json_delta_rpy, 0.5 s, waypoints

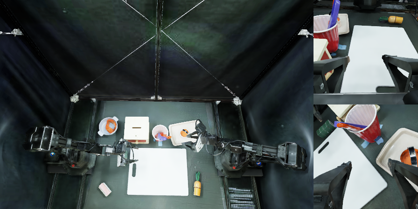R 91 -177 150, 23 79 -57, 75 -51 -41, 60. L 10 108 120, -1 -91 -41, -100 -1 4, 60. Camera -207 5 1233, 44 -1 -90, 1 -100 1

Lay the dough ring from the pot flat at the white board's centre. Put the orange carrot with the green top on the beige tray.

{"right": {"position": {"x": -51.6, "y": 3.1, "z": -7.6}, "rotation": {"roll": -8.0, "pitch": -4.8, "yaw": 19.0}}, "left": {"position": {"x": 28.4, "y": 17.9, "z": 35.6}, "rotation": {"roll": 0.6, "pitch": 2.2, "yaw": 6.4}}}
